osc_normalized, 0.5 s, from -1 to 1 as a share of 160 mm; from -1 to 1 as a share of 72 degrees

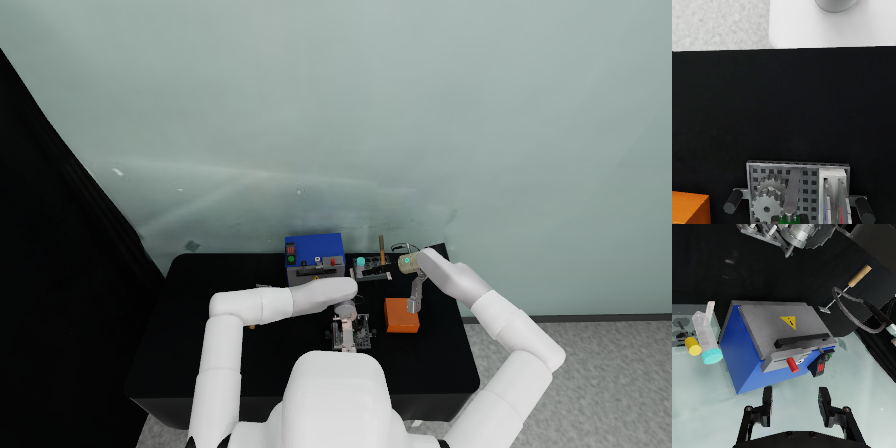R 550 -108 278, 28 65 -71, -55 71 44, 44. L 419 -55 100, 4 -17 -98, -7 98 -17, 19. Camera -103 12 1194, 69 0 -73, 3 -100 2

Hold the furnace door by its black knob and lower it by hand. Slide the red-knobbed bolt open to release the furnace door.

[0.000, 0.000, 0.000, 0.000, 0.000, 0.000, -0.28, 0.003, -0.002, 0.003, 0.000, 0.006, -0.001, 0.03]
